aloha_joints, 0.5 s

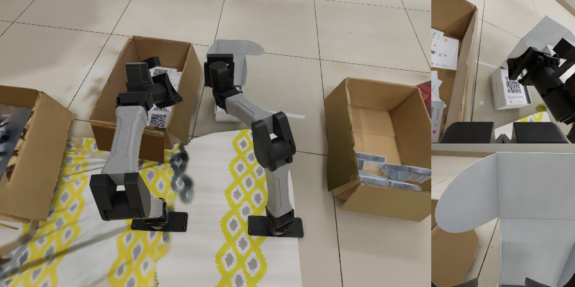R joints 28 121 94 9 23 7, 566 22 167, 96 6 -28, 7 -100 1, 63. L joints 6 79 74 -33 30 -16, 370 153 244, 73 -43 -53, -13 -85 51, 0. Camera -147 22 878, 48 0 -88, 4 -100 2
[0.101, 1.378, 1.291, -0.573, 0.521, -0.276, 0.00, 0.494, 2.107, 1.636, 0.164, 0.408, 0.115, 0.86]

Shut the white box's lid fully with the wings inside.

[0.101, 1.379, 1.291, -0.573, 0.520, -0.276, 0.00, 0.515, 2.028, 1.537, 0.198, 0.423, 0.129, 0.85]
